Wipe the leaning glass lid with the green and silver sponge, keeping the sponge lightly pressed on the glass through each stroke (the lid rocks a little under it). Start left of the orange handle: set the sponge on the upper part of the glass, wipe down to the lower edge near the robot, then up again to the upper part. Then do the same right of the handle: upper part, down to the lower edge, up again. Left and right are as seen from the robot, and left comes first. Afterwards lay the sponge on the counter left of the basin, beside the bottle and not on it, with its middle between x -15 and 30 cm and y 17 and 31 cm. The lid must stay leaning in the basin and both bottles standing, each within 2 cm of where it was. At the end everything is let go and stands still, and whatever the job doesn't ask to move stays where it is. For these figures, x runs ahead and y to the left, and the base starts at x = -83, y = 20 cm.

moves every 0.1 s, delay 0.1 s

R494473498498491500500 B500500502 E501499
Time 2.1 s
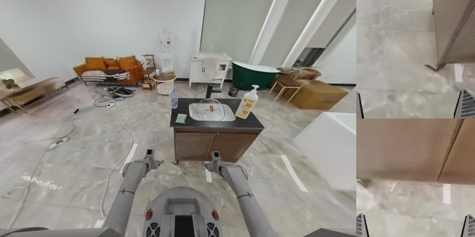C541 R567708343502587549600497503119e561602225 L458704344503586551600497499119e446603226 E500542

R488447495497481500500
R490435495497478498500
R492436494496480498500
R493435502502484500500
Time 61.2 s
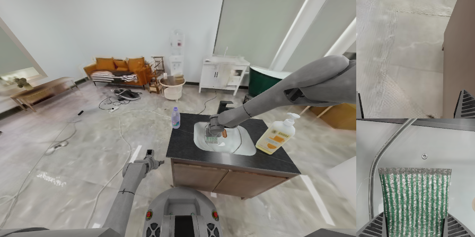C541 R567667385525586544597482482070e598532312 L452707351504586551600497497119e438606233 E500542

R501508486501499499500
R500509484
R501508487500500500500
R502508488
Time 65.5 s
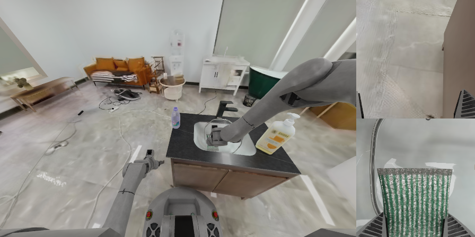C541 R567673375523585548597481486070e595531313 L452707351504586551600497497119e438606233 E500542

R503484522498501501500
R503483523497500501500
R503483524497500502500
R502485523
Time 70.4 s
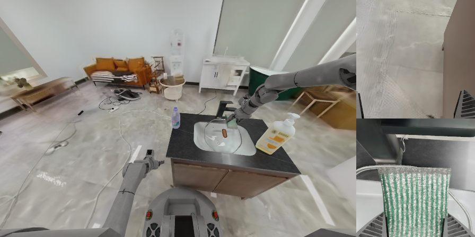C541 R606644402494594534600507497069e612525302 L452707351504586551600497497119e438606233 E500542

R508532504
R499522503
R497515502
R497508501
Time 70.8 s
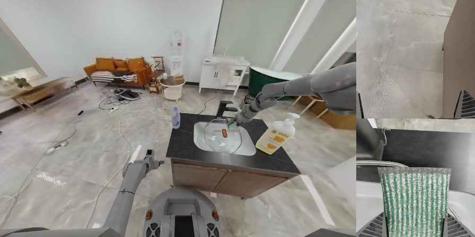C541 R611654404494594533600507497069e608535305 L452707351504586551600497497119e438606233 E500542

R497503501
R497501501
R497501501
R497501501
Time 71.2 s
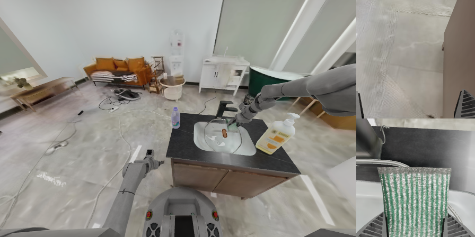C541 R611656404494594533600507497069e607536305 L452707351504586551600497497119e438606233 E500542

R497501501
R498501501
hold
hold
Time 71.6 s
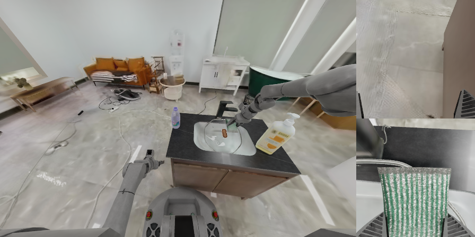C541 R610656404494594533600508497069e607536305 L452707351504586551600497497119e438606233 E500542

hold
R500500500500500501500
R499501501
R500503500
R499504500
R499504500
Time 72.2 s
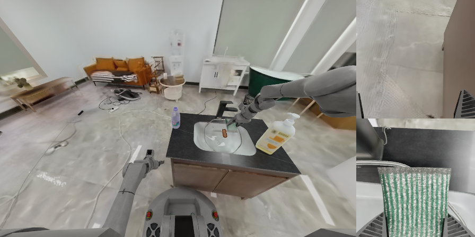C541 R610656404493594533600508497069e606537306 L452707351504586551600497497119e438606233 E500542

R499504501
R499504496501500501500
R498504490
R498503485502500501500
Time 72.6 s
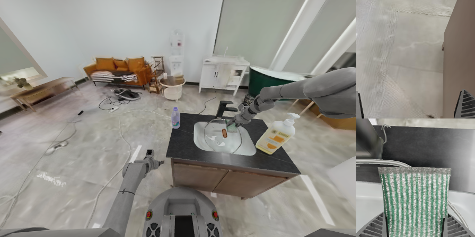C541 R610658404493594534600509497069e607537305 L452707351504586551600497497119e438606233 E500542

R499504483
R502502487
R503503488501501500500
R503504487502501499500
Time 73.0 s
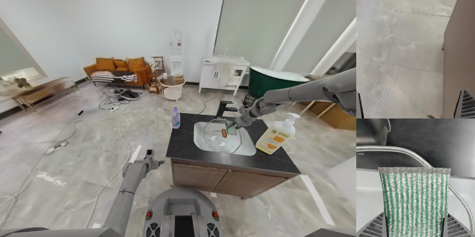C541 R608659399492593536599510497069e613533300 L452707351504586551600497497119e438606233 E500542

R503504486
R502504485502500500500
R502505485
R502505485502500499500
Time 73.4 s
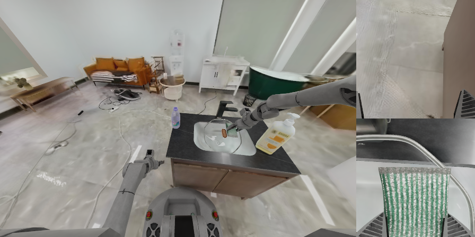C541 R608660394492592539599510497069e618531295 L452707351504586551600497497119e438606233 E500542

R502506485502500499500
R501506485502500500500
R501506484502500500500
R502504488
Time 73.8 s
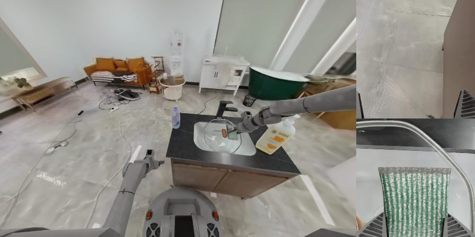C541 R608662389493591542599510497069e622530289 L452707351504586551600497497119e438606233 E500542

R501505489501500500500
R501506488502500499500
R501507485502500500500
R501505488
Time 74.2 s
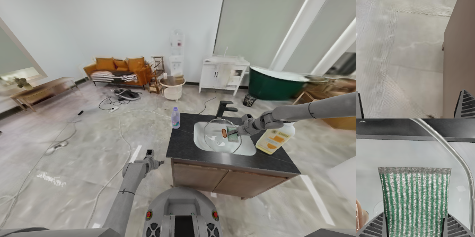C541 R608664385493589544600509497069e624531285 L452707351504586551600497497119e438606233 E500542

R501506488501501500500
R501507487502500499500
R500508484502500499500e508508481
R501506488e506507485
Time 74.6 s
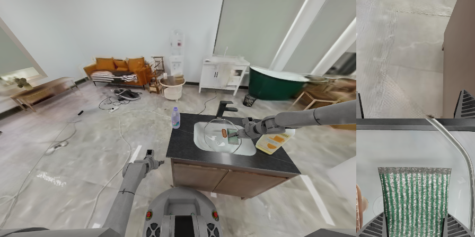C541 R607665381493588547600509497069e627531281 L452707351504586551600497497119e438606233 E500542

R501508487501501501500
R500508487
R500508486501500500500
R500508487
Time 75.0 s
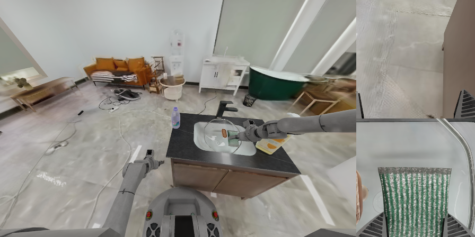C541 R607667378493587549599510496069e628534276 L452707351504586551600497497119e438606233 E500542

R500508488501500500500
R501508489
R501508488
R501508489500500500500
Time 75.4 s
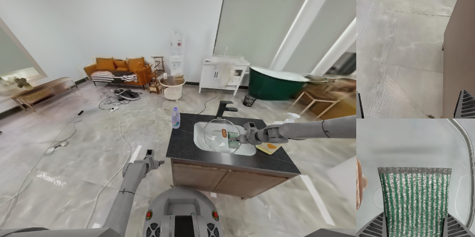C541 R607669375493586550599510497069e629535273 L452707351504586551600497497119e438606233 E500542

R500507489
R500507490501500499500
R500506491
R500506491
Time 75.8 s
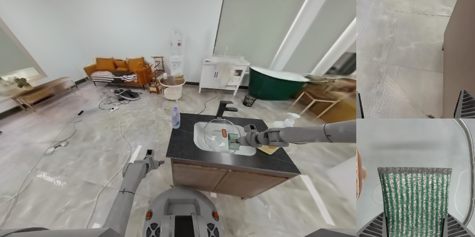C541 R607670373494585552599509496069e630535271 L452707351504586551600497497119e438606233 E500542

R501506491
R501506492
R501505493500500500500
R500505493
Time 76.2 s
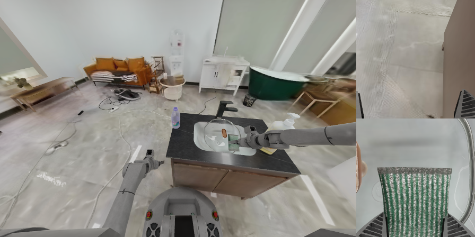C541 R607671371494585552599509496069e630536270 L452707351504586551600497497119e438606233 E500542

R500505493
R501505493
R501505493500500500500
R500505493
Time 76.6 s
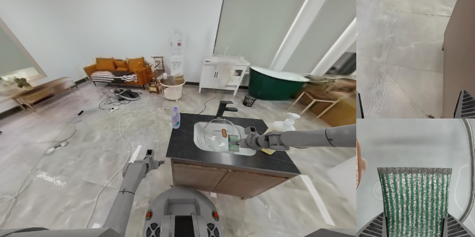C541 R607672370494585553599510496069e630536269 L452707351504586551600497497119e438606233 E500542

R500505493
R500505493
R501505493500500500500
R501505492
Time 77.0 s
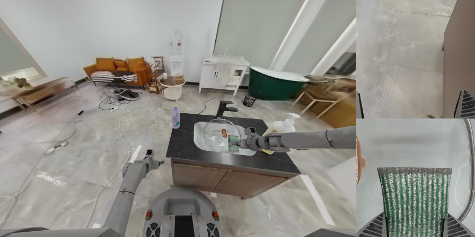C541 R606672370494585553599510496069e630537269 L452707351504586551600497497119e438606233 E500542

R501505492
R500505493
R500504494500499499500
R500504494
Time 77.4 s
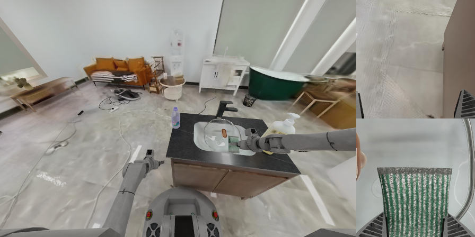C541 R606673368494584554599510496069e631537268 L452707351504586551600497497119e438606233 E500542

R500503495
R501503495
R501503495
R500500500
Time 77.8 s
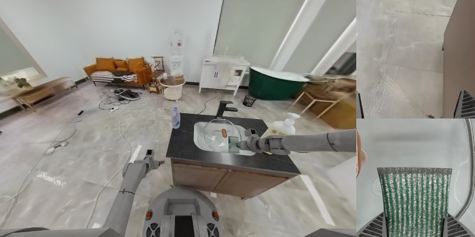C541 R607673368494584554600509496069e631537268 L452707351504586551600497497119e438606233 E500542

R500500500
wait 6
R501496505
R502493509498500500500
R502490514
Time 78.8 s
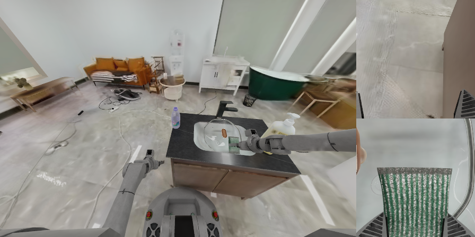C541 R607673367494585552600509497069e631537268 L452707351504586551600497497119e438606233 E500542

R500487519498500500500
R500486522498500500500
R500484524498499500500
R500484525497499500500
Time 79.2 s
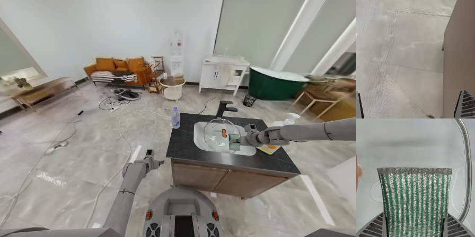C541 R608670373494587549600509496069e629534273 L452707351504586551600497497119e438606233 E500542

R500484526497499500500
R500487522
R500490518498499500500
R499493516
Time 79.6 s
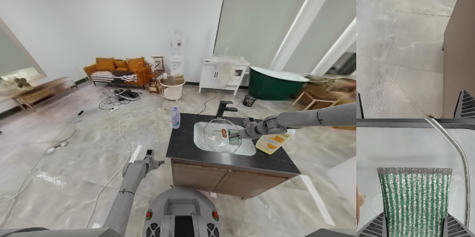C541 R609665381494589545600509497069e627532280 L452707351504586551600497497119e438606233 E500542

R499496514498500500500
R499499512
R498498514498499500500
R498497515497499500500
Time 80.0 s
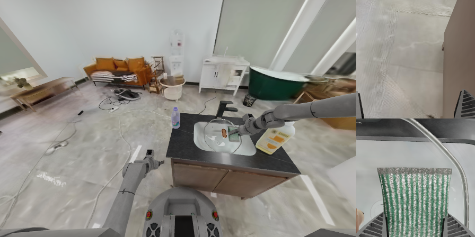C541 R609662386494590543600509496069e624531285 L452707351504586551600497497119e438606233 E500542

R498497512
R498497511
R498496512498500501500
R498495515497500501500
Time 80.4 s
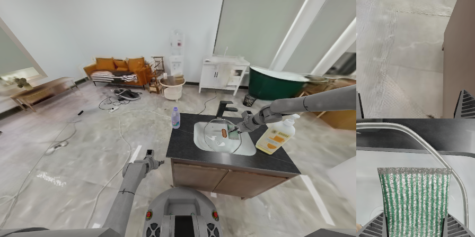C541 R610661391493591540600509497069e621531291 L452707351504586551600497497119e438606233 E500542

R498497511
R498498510498499500500
R497498512
R497498515498500500500
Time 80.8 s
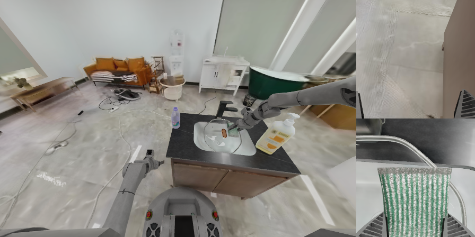C541 R611659396493592537600509497069e617532296 L452707351504586551600497497119e438606233 E500542

R497499514497500500500
R497498515
R496499511498499500500
R496500510
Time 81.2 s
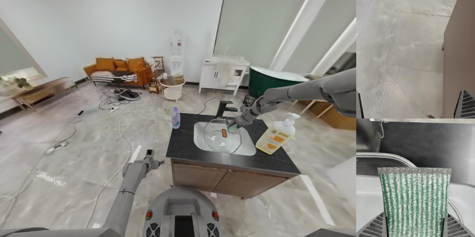C541 R611657402493594535600508496069e610536302 L452707351504586551600497497119e438606233 E500542

R496501512498499501500
R497503508
R496499500
R496491496
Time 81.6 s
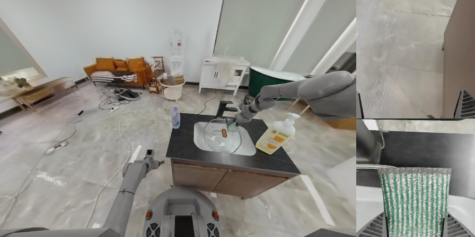C541 R611656405493594533600509497069e605539306 L452707351504586551600497497119e438606233 E500542

R497475495
R498466494
R499476497
R500492501
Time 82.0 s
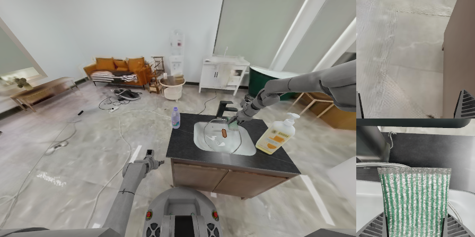C541 R610648403492594533600509497069e609532304 L452707351504586551600497497119e438606233 E500542

hold
R500502499
R500500500
hold
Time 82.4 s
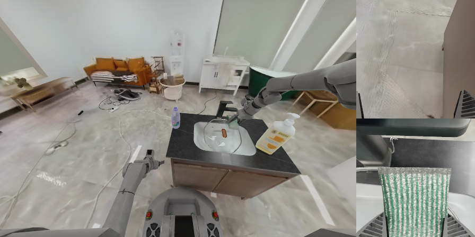C541 R610646403492594533600509497069e610530303 L452707351504586551600497497119e438606233 E500542

hold
R500502499
R500502499
hold
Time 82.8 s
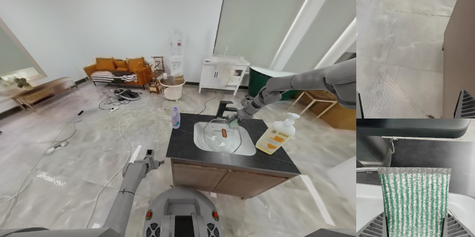C541 R610646403492594533600509497069e610530303 L452707351504586551600497497119e438606233 E500542

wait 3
R486494487501501498500
R481492484
R467480478503502498500
R454483475501500497500
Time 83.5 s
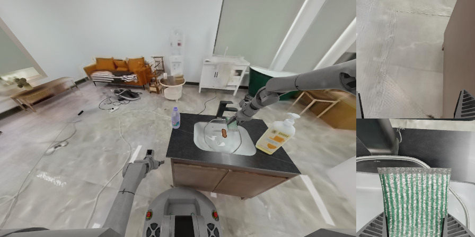C541 R605646397496594533600506496069e614525300 L452707351504586551600497497119e438606233 E500542

R438485476499497499500
R436491481498495499500
R434493483497495499500
R433495482497495499500
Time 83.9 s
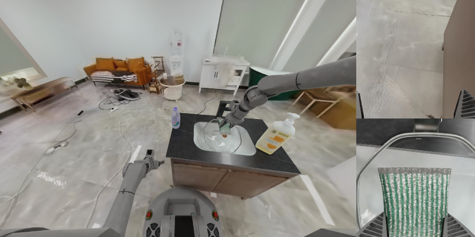C541 R583643386498596529600502500069e616519297 L452707351504586551600497497119e438606233 E500542

R434495481497494499500
R434497479497494499500
R434500478496494498500
R435502477496494498500
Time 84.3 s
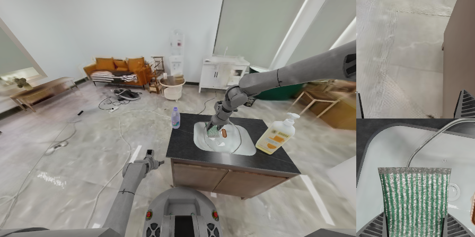C541 R557641378498597524600500507069e608516304 L452707351504586551600497497119e438606233 E500542

R435503477496494499500
R435504477496495499500
R435505476496495498500
R437506477496495498500
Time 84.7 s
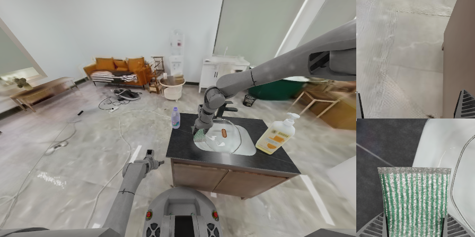C541 R531642369498598518599499515069e595517313 L452707351504586551600497497119e438606233 E500542

R437507478496494499500
R448514482495496499500
R459520484494497498500
R473526489494498498500
